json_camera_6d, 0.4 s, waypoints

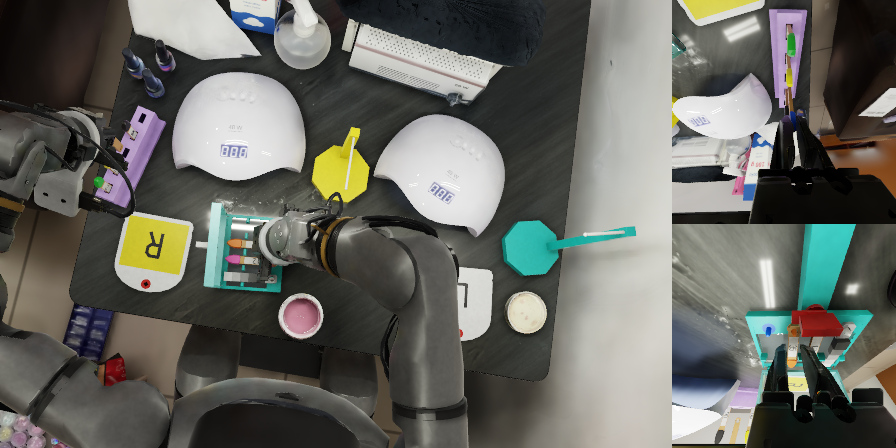R -110 30 831, -41 9 91, -8 99 -13, 15. L -294 -114 728, 1 -20 98, -93 -36 -6, 5. Camera 859, 11 -13 -99
{"right": {"position": [-0.110, 0.030, 0.831], "rotation": [0.908, 0.128, 0.399, -0.081, 0.988, -0.133], "gripper": 0.015}, "left": {"position": [-0.294, -0.114, 0.728], "rotation": [-0.369, 0.910, 0.190, -0.929, -0.364, -0.060], "gripper": 0.005}}

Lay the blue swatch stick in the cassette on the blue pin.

{"right": {"position": [-0.104, 0.021, 0.797], "rotation": [0.903, 0.091, 0.421, -0.089, 0.996, -0.022], "gripper": 0.017}, "left": {"position": [-0.268, -0.106, 0.714], "rotation": [-0.065, 0.967, 0.247, -0.980, -0.109, 0.167], "gripper": 0.001}}
